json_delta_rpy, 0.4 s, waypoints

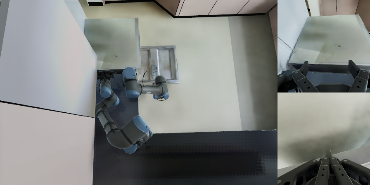R -364 -404 120, 24 -62 -75, 96 3 28, 0. L 200 -323 1075, 13 -77 -62, -99 -10 -9, 87. Camera -76 141 2418, 0 -20 -98, -100 2 0

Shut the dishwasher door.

{"right": {"position": {"x": 2.0, "y": 0.5, "z": -1.0}, "rotation": {"roll": -0.1, "pitch": -0.2, "yaw": -0.1}}, "left": {"position": {"x": 0.0, "y": 0.2, "z": 0.1}, "rotation": {"roll": 0.1, "pitch": 0.1, "yaw": 0.0}}}
